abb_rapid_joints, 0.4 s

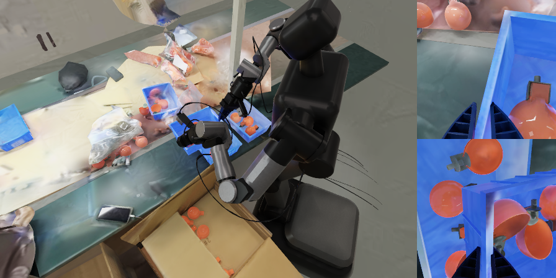R joints -60 -62 74 -129 137 -52 35, 336 -45 173, 30 44 -85, 47 70 53, 9. L joints -24 39 -31 -118 -166 -75 -119, 464 159 172, 67 -10 -74, -30 -94 -14, 13. Camera 49 744 1148, 24 -54 -81, -91 -41 0
T_ROB_R: MoveAbsJ [-59.6,-62.1,73.9,-128.9,137.1,-52.2,35.4], vmax, fine, tool0;
T_ROB_R: g_MoveTo 9.3;
T_ROB_L: MoveAbsJ [-24.5,39.1,-31.3,-117.6,-166.0,-74.7,-118.8], vmax, fine, tool0;
T_ROB_L: g_MoveTo 13.2;

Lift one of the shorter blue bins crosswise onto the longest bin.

T_ROB_R: MoveAbsJ [-56.6,-67.1,74.4,-131.6,138.6,-48.8,34.8], vmax, fine, tool0;
T_ROB_R: g_MoveTo 0.0;
T_ROB_L: MoveAbsJ [-26.4,39.2,-36.5,-119.5,-168.4,-76.7,-123.9], vmax, fine, tool0;
T_ROB_L: g_MoveTo 0.0;
